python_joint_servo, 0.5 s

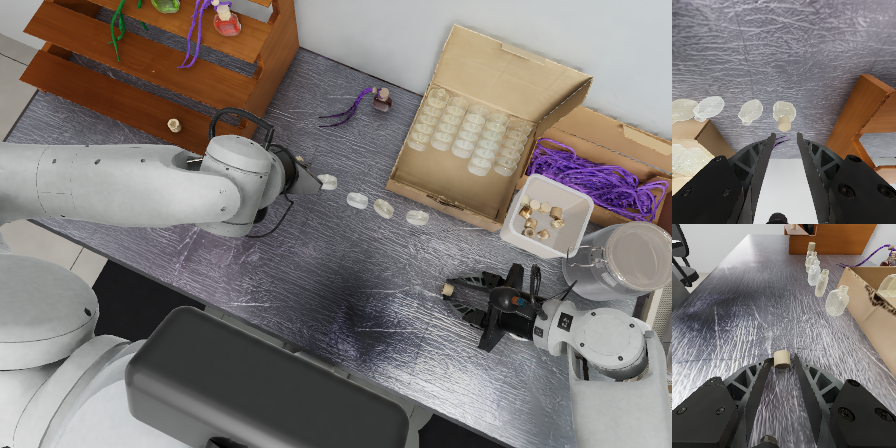R joints -105 -41 80 -96 6 -6 67, 266 -166 12, 3 77 -64, 100 -5 0, 32. L joints 64 -29 -27 -132 75 -18 -73, 342 164 84, 50 0 -87, 0 100 0, 32. Camera 115 -17 823, 21 10 -97, 41 -91 0
right.servo_j([-1.828, -0.713, 1.391, -1.678, 0.097, -0.106, 1.175])
right.gripper.move(0.032)
left.servo_j([1.120, -0.509, -0.473, -2.305, 1.309, -0.318, -1.272])
left.gripper.move(0.032)

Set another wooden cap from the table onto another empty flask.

right.servo_j([-1.828, -0.715, 1.390, -1.678, 0.095, -0.105, 1.174])
right.gripper.move(0.011)
